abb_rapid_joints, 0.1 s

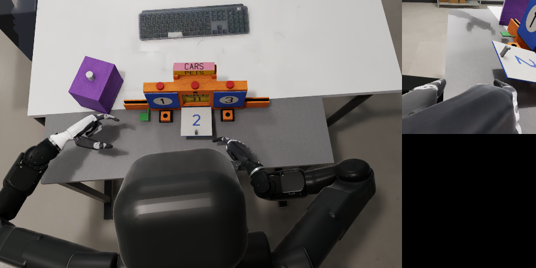R joints -46 -51 92 -32 49 16 -60, 335 -64 71, 9 90 -43, 100 -7 6, 68, tips -22 76 170, -24 156 176, -27 102 120, -46 104 116, -64 103 111. L joints -32 66 -45 3 -38 -20 -21, 377 239 168, -17 -92 -36, 97 -23 12, 70, tips -7 76 167, -7 159 176, 7 100 122, 26 105 118, 44 108 116. Camera 55 -34 1146, 31 1 -95, -2 -100 -2
T_ROB_R: MoveAbsJ [-45.7,-50.9,92.4,-32.1,49.3,16.5,-60.3], vmax, fine, tool0;
T_ROB_R: g_MoveTo 67.6;
T_ROB_R: Set_thumb [-22.1,76.0,169.9];
T_ROB_R: Set_index [-23.7,156.1,175.6];
T_ROB_R: Set_middle [-26.9,101.7,120.2];
T_ROB_R: Set_ring [-45.6,103.9,115.9];
T_ROB_R: Set_little [-63.9,102.6,111.2];
T_ROB_L: MoveAbsJ [-31.9,66.0,-45.1,3.0,-37.8,-20.4,-20.6], vmax, fine, tool0;
T_ROB_L: g_MoveTo 70.2;
T_ROB_L: Set_thumb [-6.7,75.6,167.0];
T_ROB_L: Set_index [-6.8,159.1,176.2];
T_ROB_L: Set_middle [6.6,99.5,121.9];
T_ROB_L: Set_ring [25.7,105.2,117.9];
T_ROB_L: Set_little [44.3,108.3,115.5];

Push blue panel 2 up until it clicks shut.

T_ROB_R: MoveAbsJ [-43.7,-44.6,89.4,-30.3,55.3,18.9,-66.9], vmax, fine, tool0;
T_ROB_R: g_MoveTo 73.4;
T_ROB_R: Set_thumb [-22.1,76.7,169.8];
T_ROB_R: Set_index [-23.7,155.6,175.6];
T_ROB_R: Set_ring [-45.5,103.9,115.8];
T_ROB_R: Set_little [-63.9,102.6,111.1];
T_ROB_L: MoveAbsJ [-32.0,66.0,-45.2,3.3,-38.1,-20.6,-21.2], vmax, fine, tool0;
T_ROB_L: g_MoveTo 74.9;
T_ROB_L: Set_middle [6.6,99.6,121.8];
